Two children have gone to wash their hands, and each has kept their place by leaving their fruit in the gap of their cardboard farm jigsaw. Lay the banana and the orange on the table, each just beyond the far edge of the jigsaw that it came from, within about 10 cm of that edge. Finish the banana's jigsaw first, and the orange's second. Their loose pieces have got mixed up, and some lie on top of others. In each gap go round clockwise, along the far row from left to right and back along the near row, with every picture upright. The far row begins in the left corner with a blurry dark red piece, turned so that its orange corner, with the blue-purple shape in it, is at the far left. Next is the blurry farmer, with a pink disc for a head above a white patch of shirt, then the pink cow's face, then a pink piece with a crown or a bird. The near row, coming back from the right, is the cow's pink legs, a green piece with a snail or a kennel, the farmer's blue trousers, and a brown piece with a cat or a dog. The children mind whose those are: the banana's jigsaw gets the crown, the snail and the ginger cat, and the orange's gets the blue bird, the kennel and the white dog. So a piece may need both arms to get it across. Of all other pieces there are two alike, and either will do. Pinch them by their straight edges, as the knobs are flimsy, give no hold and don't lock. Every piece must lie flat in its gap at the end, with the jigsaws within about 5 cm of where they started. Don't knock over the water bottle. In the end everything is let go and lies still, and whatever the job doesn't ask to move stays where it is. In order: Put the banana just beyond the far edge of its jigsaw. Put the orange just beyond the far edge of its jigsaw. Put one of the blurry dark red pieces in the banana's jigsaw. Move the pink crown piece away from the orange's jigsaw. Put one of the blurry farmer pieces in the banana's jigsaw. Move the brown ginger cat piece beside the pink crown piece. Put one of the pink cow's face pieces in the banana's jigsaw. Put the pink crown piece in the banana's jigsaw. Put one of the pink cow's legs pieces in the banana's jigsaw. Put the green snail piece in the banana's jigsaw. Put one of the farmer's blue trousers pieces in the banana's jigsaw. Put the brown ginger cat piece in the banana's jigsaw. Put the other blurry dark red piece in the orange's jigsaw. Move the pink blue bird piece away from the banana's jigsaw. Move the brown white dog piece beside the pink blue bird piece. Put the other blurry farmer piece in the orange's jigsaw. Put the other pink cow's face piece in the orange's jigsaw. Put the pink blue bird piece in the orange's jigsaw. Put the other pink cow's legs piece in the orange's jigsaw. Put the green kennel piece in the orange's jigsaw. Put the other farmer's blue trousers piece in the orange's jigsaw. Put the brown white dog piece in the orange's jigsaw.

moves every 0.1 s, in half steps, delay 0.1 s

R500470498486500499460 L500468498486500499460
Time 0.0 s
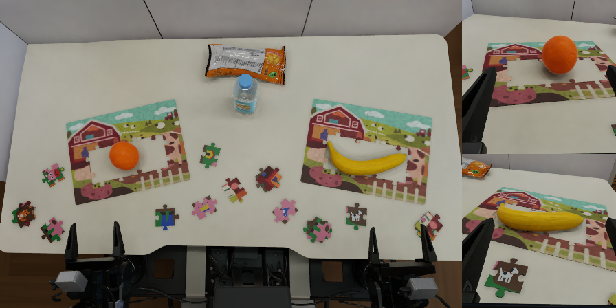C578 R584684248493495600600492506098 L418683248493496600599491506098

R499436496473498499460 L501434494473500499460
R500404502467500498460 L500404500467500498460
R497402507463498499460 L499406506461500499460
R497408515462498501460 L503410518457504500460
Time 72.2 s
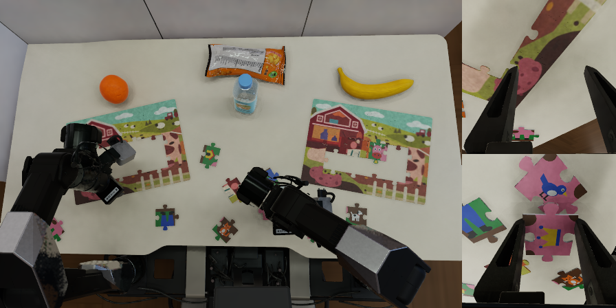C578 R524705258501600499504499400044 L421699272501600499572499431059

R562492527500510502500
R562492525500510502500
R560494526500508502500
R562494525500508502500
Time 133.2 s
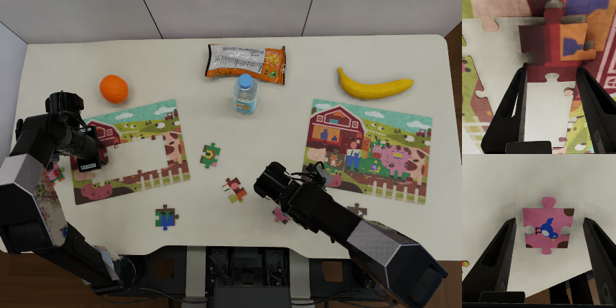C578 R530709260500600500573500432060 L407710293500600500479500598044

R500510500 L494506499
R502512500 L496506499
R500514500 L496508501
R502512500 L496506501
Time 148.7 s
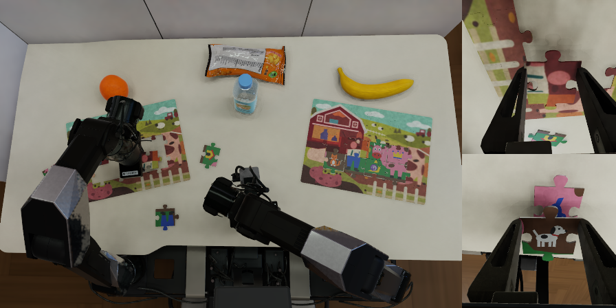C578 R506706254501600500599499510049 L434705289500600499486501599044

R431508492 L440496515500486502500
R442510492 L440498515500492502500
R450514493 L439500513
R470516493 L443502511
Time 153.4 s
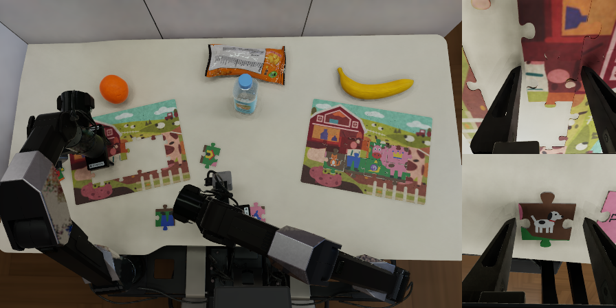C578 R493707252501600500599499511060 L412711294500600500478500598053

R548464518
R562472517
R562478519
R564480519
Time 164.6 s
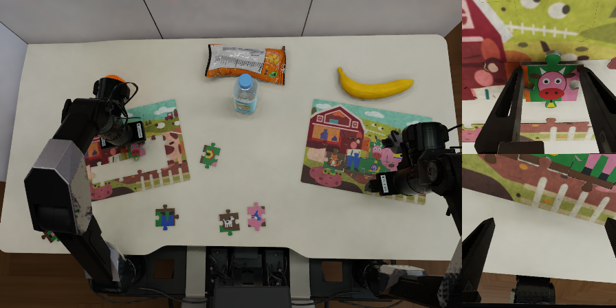C578 R586698272500600500599500511097 L428711301500600500598500522050

L500500502500500500514
L500500500500500500509
L500500500500500500505
hold
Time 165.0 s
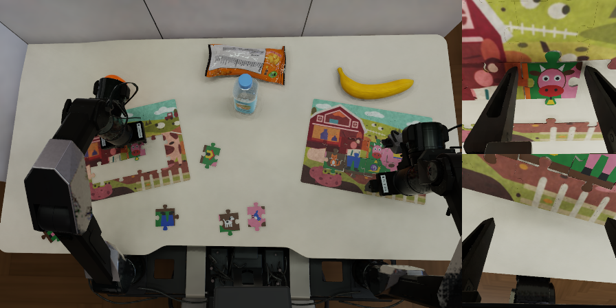C578 R586698272500600500599500511097 L428711301500600500598500522059

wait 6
L519478490
L535456481500502500500
L556458473
L564470470502506500500
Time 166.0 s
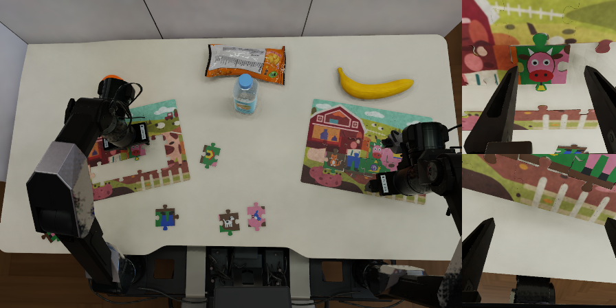C578 R586698272500600500599500511097 L430709299500600498598500522059

L544486476500506500500
L540494474
L544496472500502500500
L557496467500508500500
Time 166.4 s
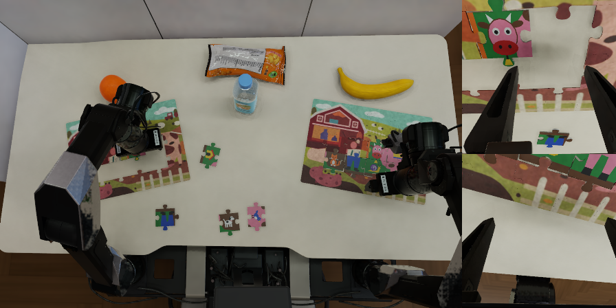C578 R586698272500600500599500511097 L441705294500600499598500520059

L559496469502508500500
L559498469502506500500
L559498467
L559498469500506500500
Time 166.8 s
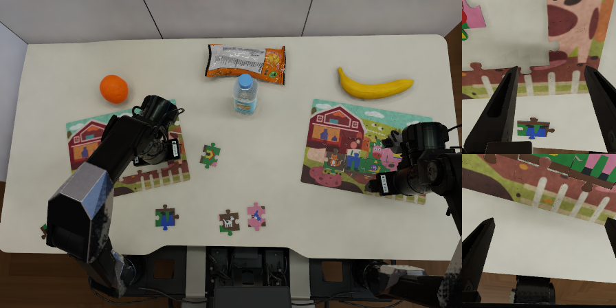C578 R586698272500600500599500511097 L452705288500600499599500517059

L557498469500508498500
L557498469500506498500
L557498469500506500500
L557498467500506500500
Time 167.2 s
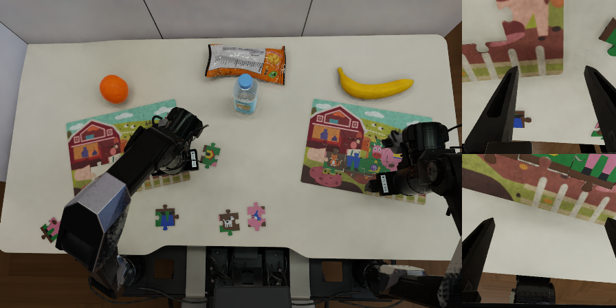C578 R586698272500600500599500511097 L463705282500600499599500514059

L557500467500506500500
L557502467500506500500
L557500469500506500500
L557500467500506500500
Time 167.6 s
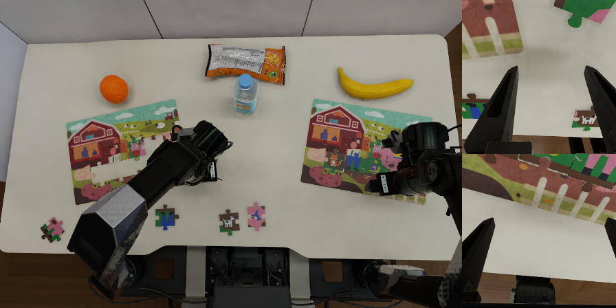C578 R586698272500600500599500511097 L474704276501600500599499511059

L557502467500506500500
L557502467498508502500
L557502469498506502500
L559504469
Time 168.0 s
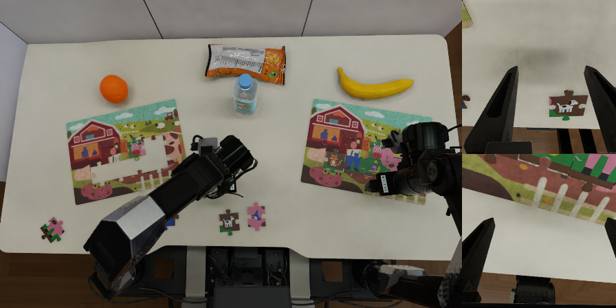C578 R586698272500600500599500511097 L484704271501600500600499508059

L557504467498504500500
L557504467
L557504469
L553506470
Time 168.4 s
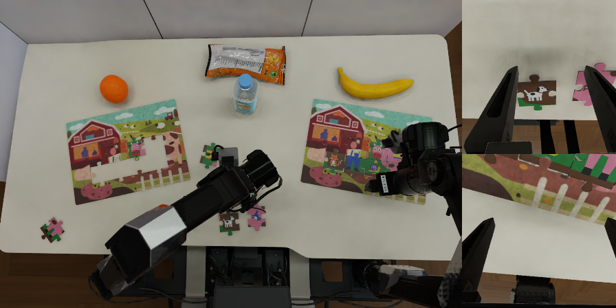C578 R586698272500600500599500511097 L496704265501600500600499507059

L548508473
L533508482
L528510485
L522510488
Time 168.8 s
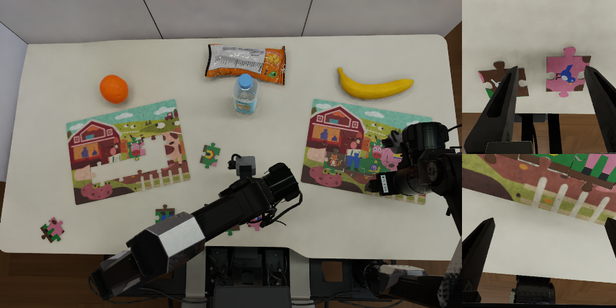C578 R586698272500600500599500511097 L505705260501600500600499506059

L520510488
L513506492
L507508495
L507510495
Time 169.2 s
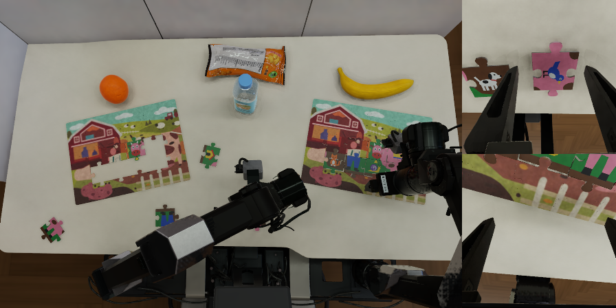C578 R586698272500600500599500511097 L508706258501600500600499506059

L509514494
L508510497
L502512500
L498514500
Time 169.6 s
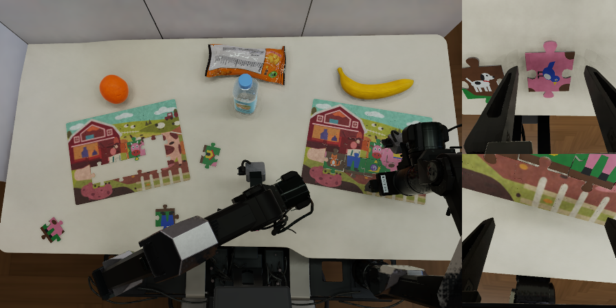C578 R586698272500600500599500511097 L509708258501600500600499506059

L498510500
hold
hold
hold
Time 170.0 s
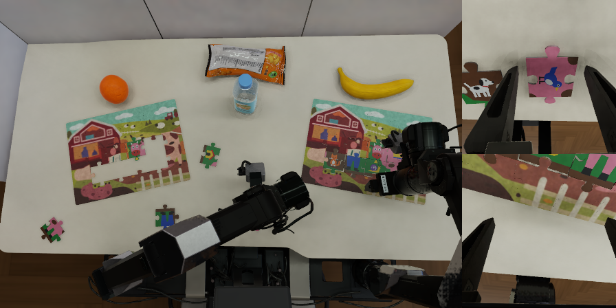C578 R586698272500600500599500511097 L509710258500600499600500506059

L500504502
L500510500502502500500
L498514500
L498514498
L500508498500500500479
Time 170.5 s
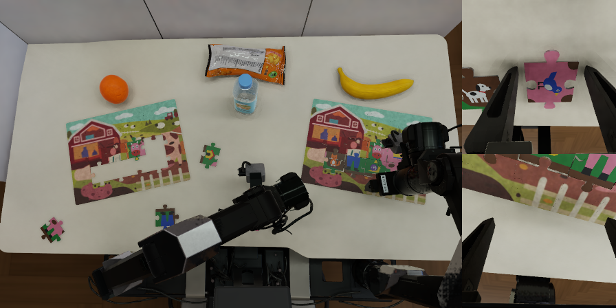C578 R586698272500600500599500511097 L509712258500600500600500505059

L500504500500500500479
L500502500500500500487
L500502500500500500495
L500502500500502500495
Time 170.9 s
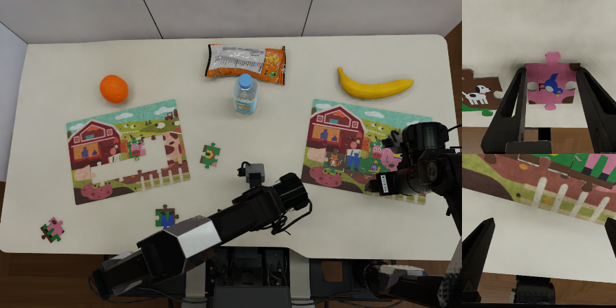C578 R586698272500600500599500511097 L509712257501600500600499505044

L500502500500502502495
L500492500500500500505
L500482500
L476468515500486500500
L452458529500474500500
L434464539500466500500
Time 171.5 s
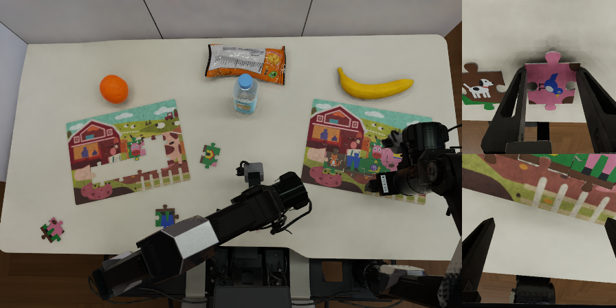C578 R586698272500600500599500511097 L507709258500600500600500510044

L432472541502464500500
L436484538502464500500
L440488538502464498500
L442492537500464500500
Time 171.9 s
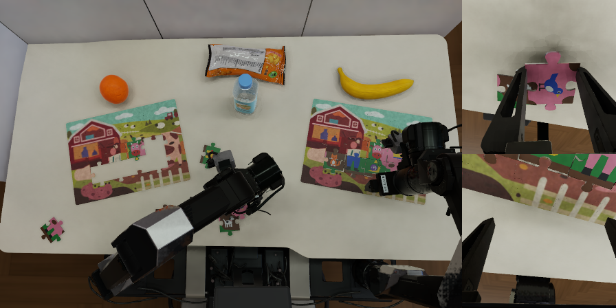C578 R586698272500600500599500511097 L496706265500600499594500533044

L441492535500464500500
L443494535502466500500
L441494535502466500500
L443494535502464498500
